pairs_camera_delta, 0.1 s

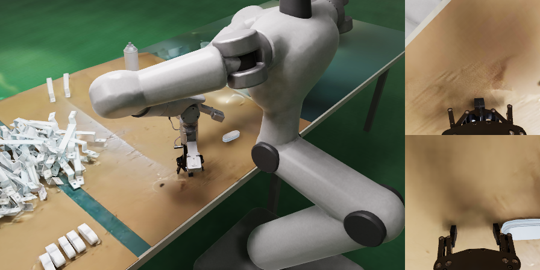R -65 44 1416, 0 81 59, 17 58 -80, 61. L -41 130 1307, 1 83 55, -98 11 -14, 0. Camera 876, 0 -81 -58

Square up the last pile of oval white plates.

R: position x=+1 y=+1 z=+0 rotation rx=-0.1 ry=+0.1 rz=-0.1 grip=+1 | L: position x=+0 y=-2 z=+3 rotation rx=-0.4 ry=+0.3 rz=+0.2
